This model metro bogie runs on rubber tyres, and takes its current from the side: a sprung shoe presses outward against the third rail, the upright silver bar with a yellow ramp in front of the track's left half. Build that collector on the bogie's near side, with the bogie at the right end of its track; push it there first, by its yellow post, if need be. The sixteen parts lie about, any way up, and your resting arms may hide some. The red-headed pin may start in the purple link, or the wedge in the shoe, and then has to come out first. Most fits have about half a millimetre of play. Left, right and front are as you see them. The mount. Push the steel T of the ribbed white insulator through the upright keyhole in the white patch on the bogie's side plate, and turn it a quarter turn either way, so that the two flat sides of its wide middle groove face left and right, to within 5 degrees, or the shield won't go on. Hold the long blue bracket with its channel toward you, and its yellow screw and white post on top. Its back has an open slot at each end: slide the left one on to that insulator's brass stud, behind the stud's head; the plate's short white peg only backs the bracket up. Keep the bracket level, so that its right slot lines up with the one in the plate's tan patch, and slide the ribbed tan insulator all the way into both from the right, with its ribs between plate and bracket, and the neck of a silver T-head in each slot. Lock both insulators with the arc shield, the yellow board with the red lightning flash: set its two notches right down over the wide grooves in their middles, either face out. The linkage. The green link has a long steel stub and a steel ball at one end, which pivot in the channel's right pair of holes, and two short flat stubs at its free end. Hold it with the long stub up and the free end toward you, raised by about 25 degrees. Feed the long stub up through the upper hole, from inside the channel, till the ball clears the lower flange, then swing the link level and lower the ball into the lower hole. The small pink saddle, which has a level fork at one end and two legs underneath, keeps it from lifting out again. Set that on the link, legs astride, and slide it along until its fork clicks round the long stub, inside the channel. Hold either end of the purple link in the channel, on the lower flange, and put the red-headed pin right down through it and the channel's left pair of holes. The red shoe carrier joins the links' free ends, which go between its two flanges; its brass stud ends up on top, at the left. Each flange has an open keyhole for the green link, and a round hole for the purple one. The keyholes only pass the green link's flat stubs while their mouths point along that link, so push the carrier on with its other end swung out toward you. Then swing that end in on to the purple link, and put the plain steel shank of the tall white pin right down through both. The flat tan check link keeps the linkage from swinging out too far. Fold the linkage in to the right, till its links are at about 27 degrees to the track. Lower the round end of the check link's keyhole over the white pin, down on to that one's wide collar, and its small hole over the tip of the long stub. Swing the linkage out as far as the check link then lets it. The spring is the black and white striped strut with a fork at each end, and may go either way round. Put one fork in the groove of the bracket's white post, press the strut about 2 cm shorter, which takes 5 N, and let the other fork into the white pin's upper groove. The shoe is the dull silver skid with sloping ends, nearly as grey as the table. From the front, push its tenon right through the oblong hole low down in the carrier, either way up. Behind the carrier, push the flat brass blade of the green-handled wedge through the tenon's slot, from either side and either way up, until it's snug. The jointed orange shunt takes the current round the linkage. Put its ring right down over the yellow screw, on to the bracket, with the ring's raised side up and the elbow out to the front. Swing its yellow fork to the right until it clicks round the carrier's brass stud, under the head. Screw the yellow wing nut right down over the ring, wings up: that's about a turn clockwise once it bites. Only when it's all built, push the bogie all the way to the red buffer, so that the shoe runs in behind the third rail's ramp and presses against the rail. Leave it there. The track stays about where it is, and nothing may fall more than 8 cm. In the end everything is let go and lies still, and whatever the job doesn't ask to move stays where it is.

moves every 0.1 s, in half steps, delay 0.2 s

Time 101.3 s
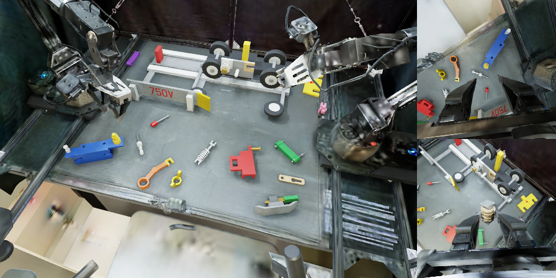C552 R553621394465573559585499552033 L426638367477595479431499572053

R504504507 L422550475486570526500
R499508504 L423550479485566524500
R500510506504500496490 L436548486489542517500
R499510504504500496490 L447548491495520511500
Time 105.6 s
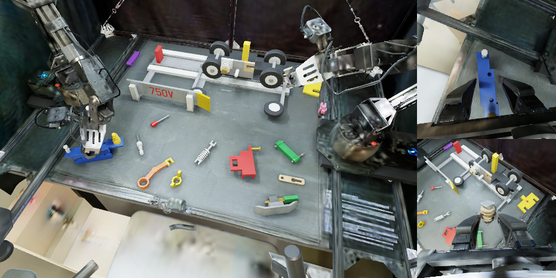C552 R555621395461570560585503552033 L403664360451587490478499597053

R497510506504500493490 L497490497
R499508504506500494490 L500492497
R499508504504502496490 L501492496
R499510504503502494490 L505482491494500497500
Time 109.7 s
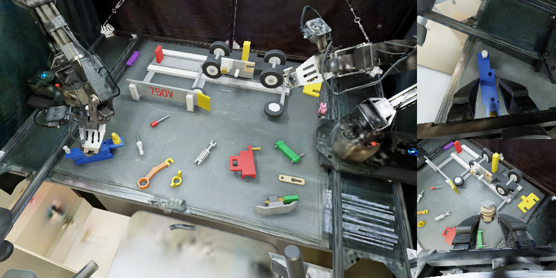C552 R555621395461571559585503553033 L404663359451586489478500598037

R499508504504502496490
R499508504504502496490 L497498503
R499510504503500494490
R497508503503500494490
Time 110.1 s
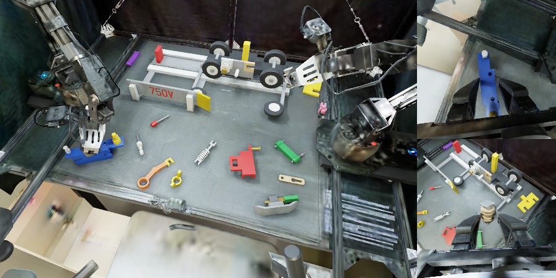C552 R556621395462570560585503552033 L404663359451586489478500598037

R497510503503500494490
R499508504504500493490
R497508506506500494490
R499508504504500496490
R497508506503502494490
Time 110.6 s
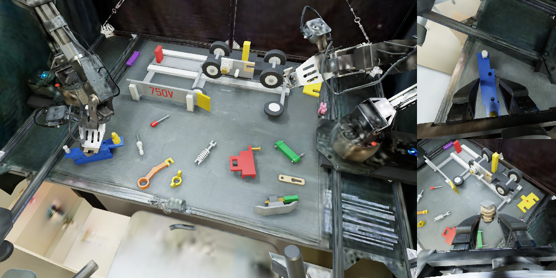C552 R555621395461571559585503552033 L403663359451586489478500598037

R499510504504500493490
R499510504503500494490
R499510504503500494490 L507474496499498499490
R499510504504500493490 L517448491497496497490
R497508506506502494490 L544442486500484494490
R499510507504502493490 L567444481504472493490
R499510504503500494490 L601466481508454491490
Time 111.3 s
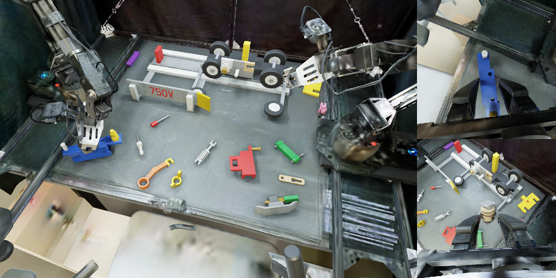C552 R555621395461570559585503553033 L405657359452587488475500597037

R499510504503500494490 L623482479511444491490
R499510504503502494490 L635490485511438491490
R499510507504502493490 L641488488511436488490
R499510504506502494490 L644484496508436488490
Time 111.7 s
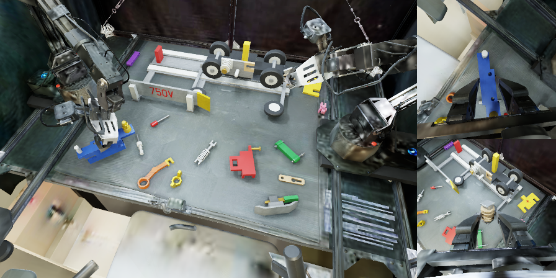C552 R555621395461571559585503553033 L422653356461590480446495584037

R500510506506502494490 L643482504507436487490
R499510504503500494490 L643480512505436489490
R499510504504500493490 L645478519505436489490
R499510504503500494490 L644476526503436489490
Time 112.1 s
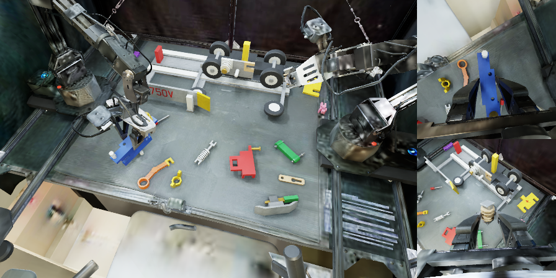C552 R555621395461570560585503552033 L445650356476593473417495555037

R499510504503502494490 L644476535503436489490
R499510504503500494490 L641472543501434490490
R499510504504502493490 L638470549500434489490
R499510507504502493490 L636468557498436487490
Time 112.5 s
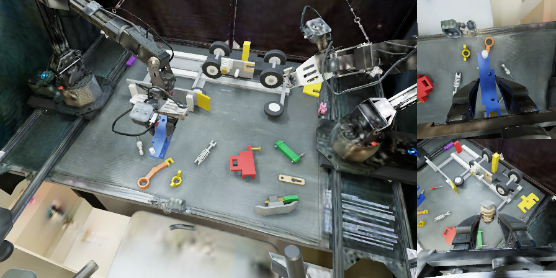C552 R555621395461571559585503553033 L468647362492595469402497517037

R499510507504502493490 L636466563498436487490
R497508506504500496490 L632466573497434489490
R496506504 L628464580495434487490
R497508506504500496490 L624460587494434486490
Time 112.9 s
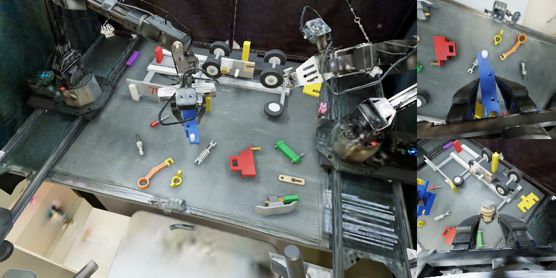C552 R555621395461571559585503552033 L491643374510595469404501472037

R497508506504502496490 L623458595494434486490
R497508506504502496490 L617456600493436485490
R500508506503502494490 L611456603493436485490
R500510506504502493490 L606454612491436483490
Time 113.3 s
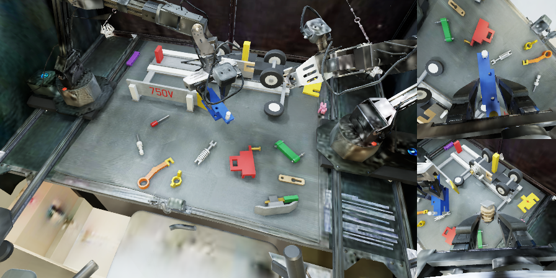C552 R555621395461570559585503552033 L507639387524593472420503439037

R499510504504500493490 L602452616490436482490
R499510504504500493490 L595448624490436482490
R497510506503500494490 L589446629488436480490
R499510504504502493490 L566492607493450485490
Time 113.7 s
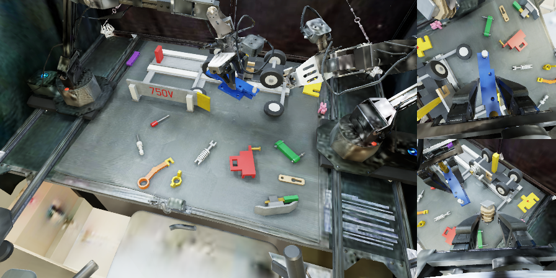C552 R555621395461571559585503552033 L524633409541589481455501411037

R499510504504502493490 L547534584495464487490
R500508506503502494490 L528558546498482490490
R497508506504500496490 L515566519500492494490
R496508504 L507540501501498496490
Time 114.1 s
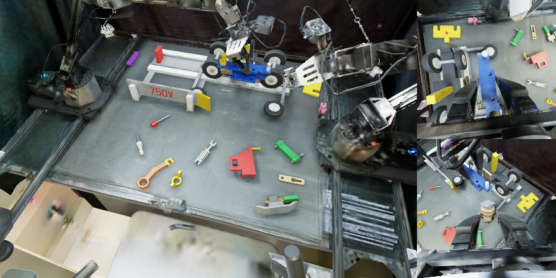C552 R556622395462571560585502552033 L531638421548587487474500404037

R496508504504500496490 L504516493503502497490
R499508504504500493490 L504498493
R499508504504500496490 L507492496
R499508504504500496490 L508490500
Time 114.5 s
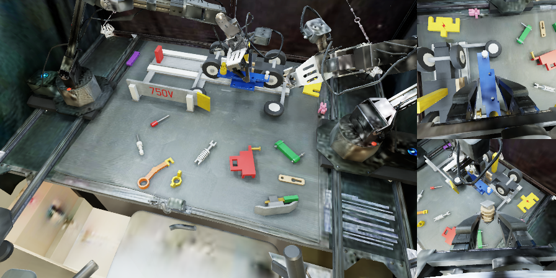C552 R555621395461571559585503552033 L530645420547587487475499403037

R499510504504502493490 L509490503
R499510504504502493490 L508490500
R497510506503502494490 L509490503
R496508504504500496490 L509490503
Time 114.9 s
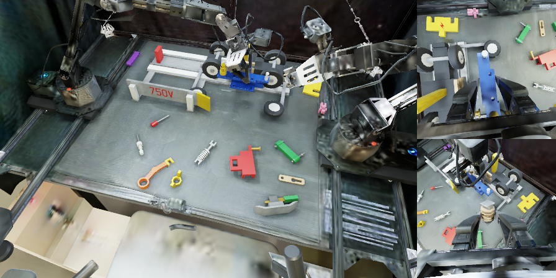C552 R556621395462571560585502552033 L530645420547587487474499403037

R497508506504500496490 L509488503
R499510504503500494490 L508490500
R499508504503502494490 L509490503
R499508504504502493490 L507492501
R499508504506500494490 L507490498
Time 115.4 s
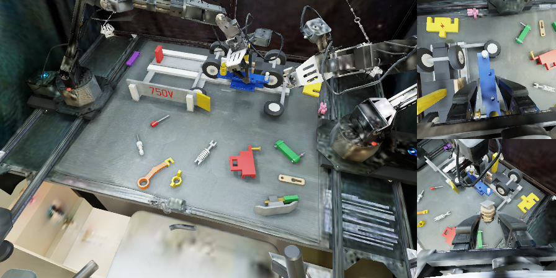C552 R556621395461571559585503552033 L531645420548587487474499403037

R497510506503500494490 L507492501
R497508506504500496490 L507490498
R499510504503502494490 L507492501
R499510504504500493490 L506492500
R499508504503502494490 L507490498
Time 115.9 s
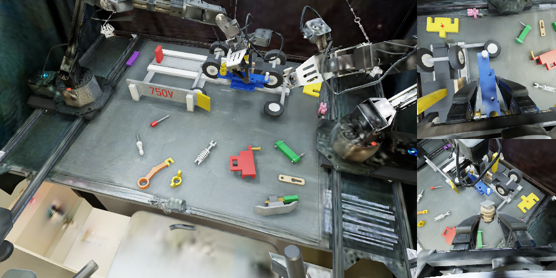C552 R555621395461571559585503553033 L531645420548587487474499403037

R499510504503500494490 L506492500
R499508504506500494490 L506492500
R499508504504502496490 L507488501
R499510504504502493490 L507490501
R496508504503500494490 L506492500
R497510503504500493490 L507492501
R497510503503500494490 L507490498
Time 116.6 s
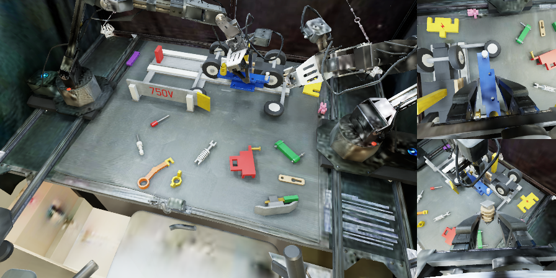C552 R555621395461571559585503552033 L531645420548587487474499403037

R497508506504500496490 L506492500
R499510504504502493490 L506492500
R497510503504500493490 L507490498
R499510504504500493490 L507490501
R497510503503500494490 L505478513501500493490
R497508506504500496490 L503462523501498490490
R499508504504500496490 L499464530501498490490
R496508504504500496490 L497462533501498490490
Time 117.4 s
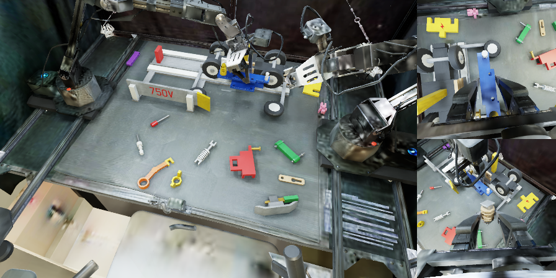C552 R555621395461571559585503552033 L530645420548587486473499404037

R499510504504502493490 L495464534501498493490
R497508506504500493490 L496466530501498493490
R499510504504500493490 L499466524501498493490
R497508503503502494490 L500474514501498493490
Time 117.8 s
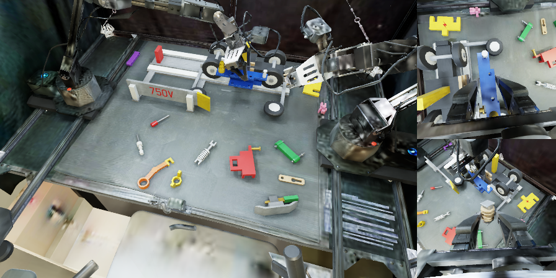C552 R556621395461570559585503552033 L529645424548587487474500404037

R499510504503502494490 L502478507501500493490
R499510504503502494490 L503482503501500496490
R497510503503500494490 L504482501
R497508506504500496490 L504484501
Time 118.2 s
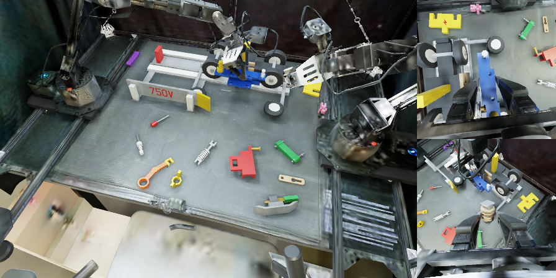C552 R556621395462571559585502552033 L528646424547587486474499404037

R496508504504500496490 L506484503
R497508503503502494490 L506482500
R500510506504502493490 L506480503
R499508507506502494490 L506480503
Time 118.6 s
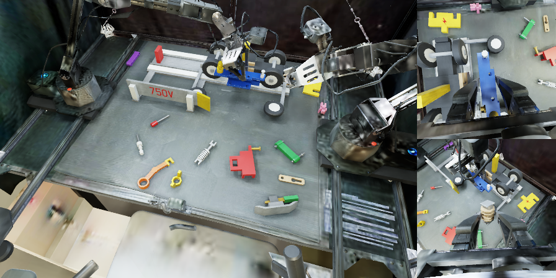C552 R555621395461571559585503553033 L528646424547587487474499403037

R497508506504502496490 L506480503
R497510503503500494490 L506480503
R497510503504500493490 L506478503
R499510504504500493490 L504480504
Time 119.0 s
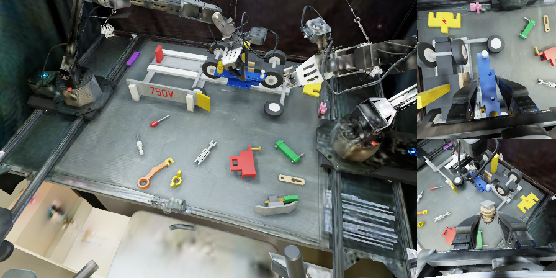C552 R556621395461570560585503552033 L528647425548587487474500403037

R499510504504500493490 L504480501
R496508504503500494490 L504482501
R497508503503500494490 L504482501
R499508504504500496490 L504482501
R499508504504502496490 L504480501
R497508506506502494490 L504482501
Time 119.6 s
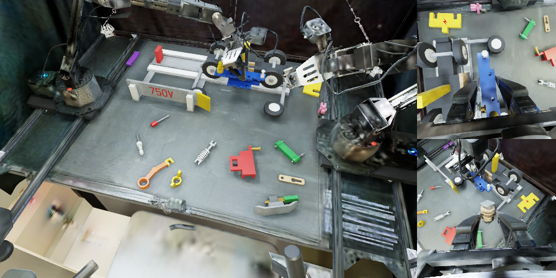C552 R556621395461570559585503552033 L528646425548587487474500403037

R497510506504500493490 L504482501
R497510503504500493490 L503482500
R497510503503500494490 L504484501
R499510504503500494490 L503488500
R499510504504500493490 L500494500
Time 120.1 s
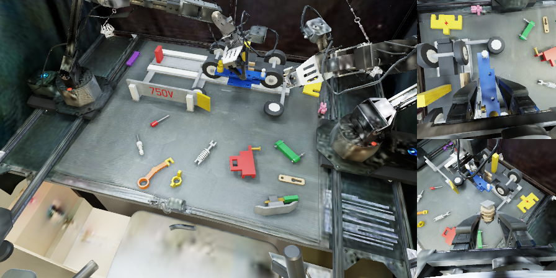C552 R556621395461570560585503552033 L528645425549586487474500403037

R499510504504500493490 L503490500
R497508506504502496490 L503492500
R496508504503502494490 L503492500
R499510504504500493490 L503492500
R499510504504502493490 L503494500
R499510504503500494490 L500494500
R499510504503500494490 L503492500
R497510503503500494490 L503494500
R497508506506502494490 L503492500
R497508506506502494490 L503492497
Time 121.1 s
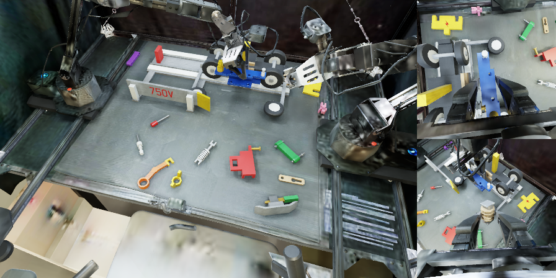C552 R555621395461571559585503553033 L528645425549586487474500403037

R497508506504502493490 L503492500
R499510504503500494490 L503494500
R499510504503500494490 L503494500
R497510503503500494490 L508484500500502497490
